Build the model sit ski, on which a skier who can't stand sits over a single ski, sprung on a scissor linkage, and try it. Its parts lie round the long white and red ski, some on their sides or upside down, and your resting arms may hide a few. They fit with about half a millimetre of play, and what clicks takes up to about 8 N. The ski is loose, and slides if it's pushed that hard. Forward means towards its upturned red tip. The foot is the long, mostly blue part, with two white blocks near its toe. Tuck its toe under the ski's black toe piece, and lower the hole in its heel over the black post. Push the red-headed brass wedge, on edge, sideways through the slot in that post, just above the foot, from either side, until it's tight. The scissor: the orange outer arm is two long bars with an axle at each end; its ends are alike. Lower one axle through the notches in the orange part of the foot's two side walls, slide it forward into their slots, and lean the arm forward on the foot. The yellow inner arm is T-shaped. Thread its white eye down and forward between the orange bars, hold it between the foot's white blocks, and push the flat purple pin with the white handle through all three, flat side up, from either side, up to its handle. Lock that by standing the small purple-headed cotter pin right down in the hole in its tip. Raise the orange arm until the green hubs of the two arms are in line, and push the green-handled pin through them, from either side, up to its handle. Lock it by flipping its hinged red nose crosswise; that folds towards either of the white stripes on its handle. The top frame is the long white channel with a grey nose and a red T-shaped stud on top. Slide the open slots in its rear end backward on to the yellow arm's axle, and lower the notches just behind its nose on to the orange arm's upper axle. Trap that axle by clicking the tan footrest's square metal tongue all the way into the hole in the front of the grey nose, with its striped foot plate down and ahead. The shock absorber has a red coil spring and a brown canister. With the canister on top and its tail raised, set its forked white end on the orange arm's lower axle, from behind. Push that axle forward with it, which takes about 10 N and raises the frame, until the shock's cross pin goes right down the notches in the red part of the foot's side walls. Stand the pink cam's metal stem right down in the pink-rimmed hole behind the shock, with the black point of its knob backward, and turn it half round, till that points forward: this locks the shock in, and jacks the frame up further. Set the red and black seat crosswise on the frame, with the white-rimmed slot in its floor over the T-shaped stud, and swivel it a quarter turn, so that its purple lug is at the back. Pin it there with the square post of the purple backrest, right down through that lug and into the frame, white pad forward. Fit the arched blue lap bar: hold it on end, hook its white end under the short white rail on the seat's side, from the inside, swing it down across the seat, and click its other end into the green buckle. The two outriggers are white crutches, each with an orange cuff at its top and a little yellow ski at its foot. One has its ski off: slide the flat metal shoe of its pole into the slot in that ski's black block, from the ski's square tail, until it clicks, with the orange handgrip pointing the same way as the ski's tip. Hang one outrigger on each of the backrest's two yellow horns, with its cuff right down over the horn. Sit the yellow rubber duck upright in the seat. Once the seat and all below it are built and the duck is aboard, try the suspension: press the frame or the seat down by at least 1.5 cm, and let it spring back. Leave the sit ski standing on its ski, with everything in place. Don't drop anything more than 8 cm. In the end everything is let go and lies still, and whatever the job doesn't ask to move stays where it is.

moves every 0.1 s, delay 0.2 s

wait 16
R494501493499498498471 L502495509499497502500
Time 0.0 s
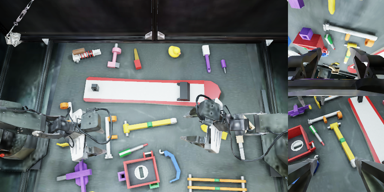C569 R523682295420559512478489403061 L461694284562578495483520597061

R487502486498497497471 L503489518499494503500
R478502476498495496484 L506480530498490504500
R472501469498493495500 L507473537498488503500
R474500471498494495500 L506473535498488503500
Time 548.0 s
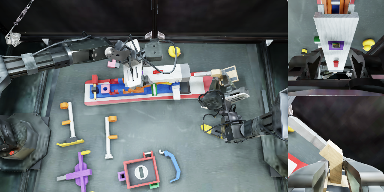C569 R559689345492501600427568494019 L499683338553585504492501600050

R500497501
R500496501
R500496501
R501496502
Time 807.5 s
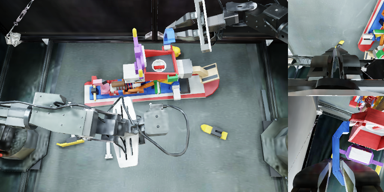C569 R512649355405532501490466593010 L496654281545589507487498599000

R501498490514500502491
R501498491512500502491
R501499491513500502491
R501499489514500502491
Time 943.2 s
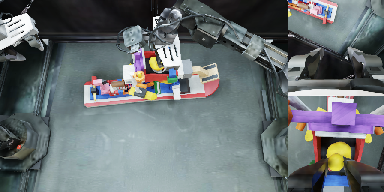C569 R505661339480598497516500401020 L418642337514597520409520465052

R499503498 L500504501
R499502498 L500504501
R499500498 L500504501
R499501498 L500504501
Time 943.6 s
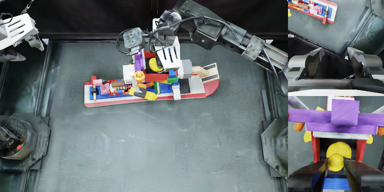C569 R505662339479598497516500401020 L418643337514597520409520465052

R499501498 L500504501
R499501498 L501503502
R499501498 L501502501
R499501498
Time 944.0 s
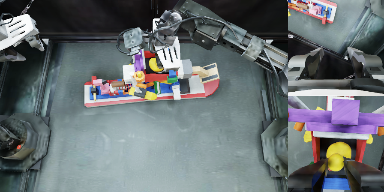C569 R505662339479598497516500401020 L418643337513597520408519465052

R499501498
hold
R499501498
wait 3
R500501498499499500518
R500500499499499500518
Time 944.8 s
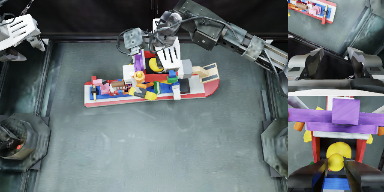C569 R505662339479598497516501401020 L418644337512597520408519465052

R499500499500500500512
hold
R501499502
R501500503
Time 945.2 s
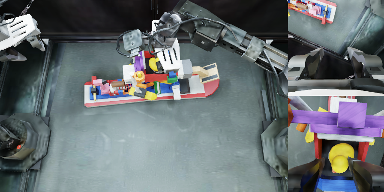C569 R505662338479598497517500402037 L418644337512597520408519465052

R501499503
R501499503
R501498503
R500499503
R501499503
R501499503
R501498502
R501499503
R501499502
R501499502
R501499503
R501499503
R501499503
R501498503
R501498503
R500499503
R501499503
R501499503
R501499503
R501495502
R501491502
R500485503
R500480503
R500479503
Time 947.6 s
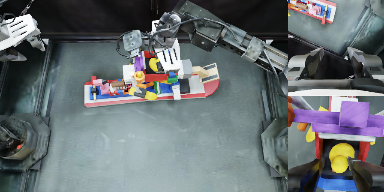C569 R505661337480598496518500402037 L418644337512597520408519465052

R499480504
R499482504
R498483504
R500478504
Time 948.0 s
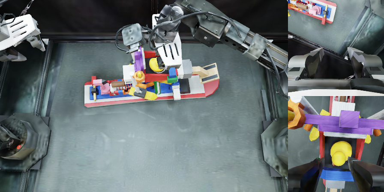C569 R505654337479598497518500402037 L418644337512597520408519465052

R502472505500502501500
R517470509499504504463
R532470513498506507463
R541484515499507509477
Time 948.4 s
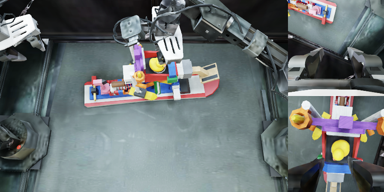C569 R506647337479598496518500402023 L418644337512597520408519465052

R542502515500508510500
R532510510500506508500
R520521506500505505500
R513531503500503502500
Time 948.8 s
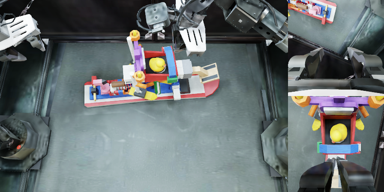C569 R518645340469595497511500401000 L418644337512597520408519465052

R510535503
R508525504500503501500
R508520504500503502500
R507517504
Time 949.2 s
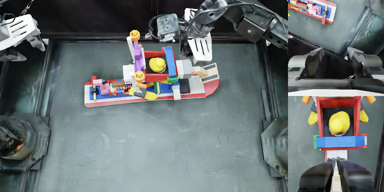C569 R522656340468595497509500400000 L418644337512597520408519465052

R506516504
R505511505
R505509505
R504507505
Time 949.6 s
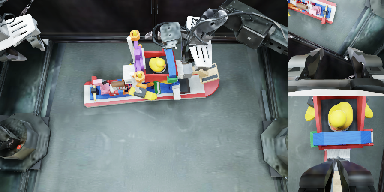C569 R523663339467594497508500400000 L418644337512597520408519465052

R503507505
R503507505
R503507505
R503507505
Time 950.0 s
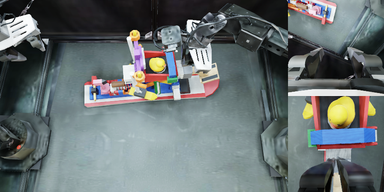C569 R523666339466594498508500400000 L418644337512597520408519465052

R503505505
R503503505
R503502505
R502500505
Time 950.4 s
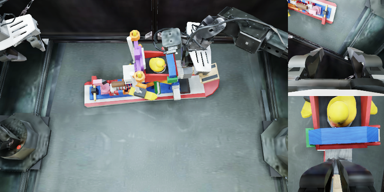C569 R523668339466594498508501400000 L418644337512597520408519465052

R502500505
R502500504
R501500503
R502500503
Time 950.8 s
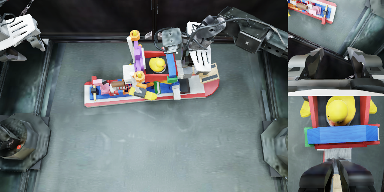C569 R524668340466594498507500400000 L418644337512597520408519465052

R502500503
R502500503
R502500503
R502500503
R502500503
R502500504
R501500503
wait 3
R500504501
R500506501
R499508500
R500511500
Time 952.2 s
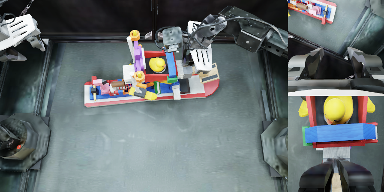C569 R524668341466594498507501400000 L418644337512597520408519465052

R500512500
R500512500
R500512500
R500512500
